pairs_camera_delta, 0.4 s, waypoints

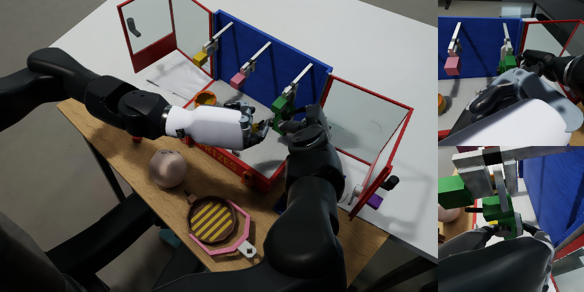R 150 -65 824, -61 -19 77, 73 -52 45, 32, tips -22 104 164, -24 156 181, -27 98 112, -47 103 114, -63 103 107. L 74 -56 700, 67 -21 71, 68 57 -47, 32, tips 48 108 158, 49 163 163, 42 111 102, 62 113 95, 78 117 89. Camera 821, 0 -54 -84

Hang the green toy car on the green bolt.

R: position x=+0 y=+0 z=+0 grip=+19 thumb thumb_x=+0 thumb_y=+0 thumb_z=+0 index index_x=+0 index_y=+1 index_z=+0 little little_x=+0 little_y=+0 little_z=+0 | L: position x=-1 y=+0 z=+2 rotation rx=-0.5 ry=-0.4 rz=+0.1 grip=+6 thumb thumb_x=+0 thumb_y=+0 thumb_z=+0 index index_x=+0 index_y=-1 index_z=+0
